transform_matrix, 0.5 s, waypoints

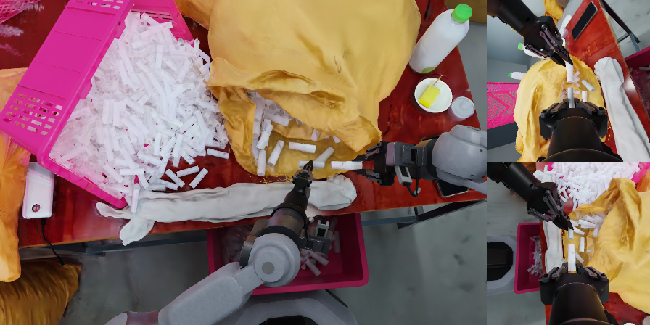R 450 -164 155, 22 38 -90, 97 -15 17, 19. L 462 -64 157, 69 -42 -59, -60 12 -79, 14. Camera 241 120 1144, 24 -3 -97, -12 -99 0
right matrix: 0.071 0.973 0.218 0.450 0.912 -0.152 0.382 -0.164 0.405 0.171 -0.898 0.155; gripper: 0.019
left matrix: -0.407 -0.602 0.687 0.462 -0.897 0.122 -0.424 -0.064 0.171 -0.789 -0.590 0.157; gripper: 0.014

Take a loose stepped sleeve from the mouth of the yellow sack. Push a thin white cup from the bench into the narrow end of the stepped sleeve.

right matrix: 0.071 0.973 0.219 0.450 0.911 -0.153 0.382 -0.164 0.406 0.172 -0.898 0.156; gripper: 0.000
left matrix: -0.406 -0.605 0.685 0.459 -0.894 0.107 -0.435 -0.075 0.190 -0.789 -0.584 0.154; gripper: 0.000
